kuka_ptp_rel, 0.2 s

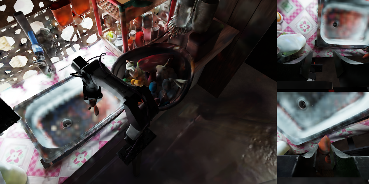R joints 3 80 71 -65 -2 37, 266 -167 172, 28 5 -96, -52 -83 -20, 27. L joints -15 86 110 -81 -6 -17, 298 137 327, 56 -4 -83, 4 -100 8, 59. Camera -199 -4 941, 38 -39 -84, -70 -71 2

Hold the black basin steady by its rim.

R: PTP_REL {A1 4.22, A2 5.67, A3 -5.85, A4 12.11, A5 0.35, A6 5.49}
R: GRIP(20.1)
L: PTP_REL {A1 0.00, A2 0.02, A3 0.14, A4 -0.08, A5 -0.17, A6 0.25}
L: GRIP(58.0)
